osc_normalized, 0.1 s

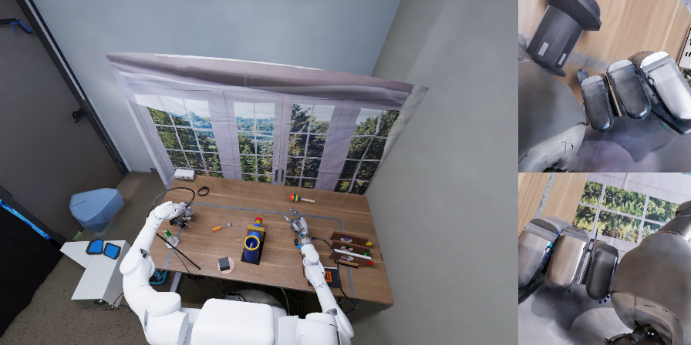R 638 -197 163, 45 89 10, -82 36 45, 95, tips -59 -116 225, -58 -230 224, -17 -148 123, 4 -150 118, 19 -160 112. L 623 456 59, 1 61 -79, 94 -27 -20, 69, tips -77 120 226, -79 203 225, -34 144 124, -13 145 122, 3 152 113. Camera -98 -29 1280, 69 1 -72, 5 -100 4

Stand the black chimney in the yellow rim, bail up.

[0.000, 0.000, 0.000, 0.000, 0.000, 0.000, -1.00, 0.000, 0.000, 0.000, 0.000, 0.000, 0.000, 0.000, 0.000, 0.000, 0.000, 0.000, 0.000, 0.000, 0.000, 0.000, 0.006, 0.031, -0.040, 0.000, 0.000, 0.000, -0.46, 0.000, 0.000, 0.000, 0.000, 0.000, 0.000, 0.000, 0.000, 0.000, 0.000, 0.000, 0.000, 0.000, 0.000, 0.000]
